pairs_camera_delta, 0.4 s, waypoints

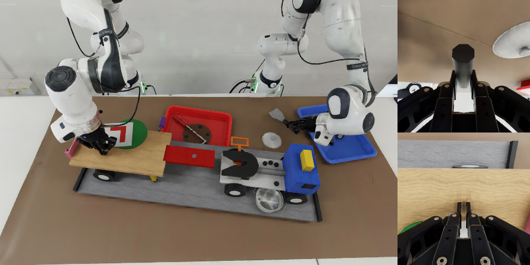R -337 66 812, -4 57 82, -99 -11 2, 9. L 435 -38 1088, -42 -2 91, -82 44 -37, 20. Camera 907, 3 -58 -81

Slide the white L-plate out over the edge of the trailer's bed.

R: position x=+0 y=+1 z=+2 rotation rx=+0.2 ry=+0.0 rz=+0.0 grip=-1 | L: position x=-18 y=-21 z=-55 rotation rx=-7.3 ry=+3.5 rz=-2.0 grip=-20
